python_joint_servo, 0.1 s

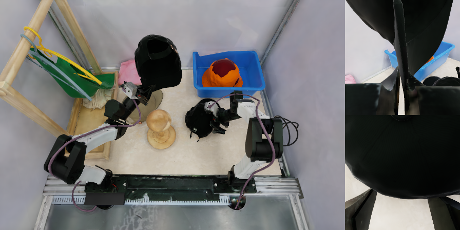R joints -2 96 57 -43 -38 -75, 304 -241 58, 13 62 -78, 97 -24 -2, 80. L joints -26 82 38 64 18 -4, 371 71 318, 67 -66 34, -69 -72 -4, 2. Camera -166 -38 983, 50 2 -87, 1 -100 -2
right.servo_j([-0.038, 1.668, 0.990, -0.747, -0.656, -1.316])
right.gripper.move(0.080)
left.servo_j([-0.448, 1.428, 0.667, 1.121, 0.319, -0.073])
left.gripper.move(0.002)

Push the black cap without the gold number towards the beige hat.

right.servo_j([0.088, 1.503, 0.794, -0.393, -0.626, -0.861])
left.servo_j([-0.456, 1.475, 0.714, 1.192, 0.296, -0.111])
left.gripper.move(0.000)
